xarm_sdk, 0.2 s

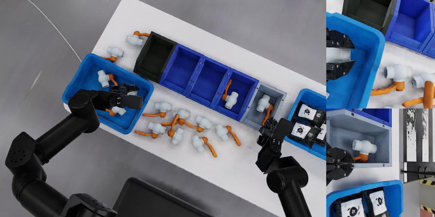R 592 -172 65, 71 1 -71, 1 -100 0, 3. L 456 376 33, 46 -25 -85, -87 -33 -38, 28. Camera 210 125 1410, 17 8 -98, 45 -89 0
right.set_servo_cartesian([592.2, -172.3, 65.4, -179.9, -44.8, 0.7])
right.set_gripper_position(23)
left.set_servo_cartesian([456.4, 376.3, 32.9, -156.2, -21.3, -78.5])
left.set_gripper_position(223)

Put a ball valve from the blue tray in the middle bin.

right.set_servo_cartesian([592.3, -172.4, 65.4, -180.0, -44.9, 0.7])
right.set_gripper_position(0)
left.set_servo_cartesian([469.3, 367.0, 51.7, -156.1, -21.3, -78.5])
left.set_gripper_position(0)
